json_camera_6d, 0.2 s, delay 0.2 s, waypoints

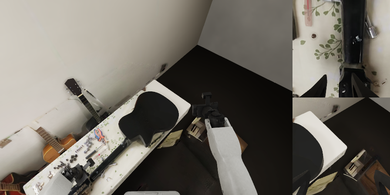R 330 48 858, 5 -29 96, 99 -10 -8, 89. L -386 485 919, 8 43 90, 71 61 -35, 34. Base. Camera 1126, 1 -56 -83
{"right": {"position": [0.330, 0.048, 0.858], "rotation": [-0.123, -0.951, -0.285, 0.991, -0.103, -0.082], "gripper": 0.089}, "left": {"position": [-0.386, 0.485, 0.919], "rotation": [0.697, -0.670, 0.255, 0.713, 0.608, -0.350], "gripper": 0.034}, "base": [0.000, 0.000, 0.000]}

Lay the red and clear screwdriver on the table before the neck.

{"right": {"position": [0.330, 0.048, 0.858], "rotation": [-0.122, -0.951, -0.285, 0.991, -0.103, -0.082], "gripper": 0.089}, "left": {"position": [-0.377, 0.450, 0.952], "rotation": [0.665, -0.693, 0.278, 0.741, 0.564, -0.365], "gripper": 0.034}, "base": [0.000, 0.000, 0.000]}
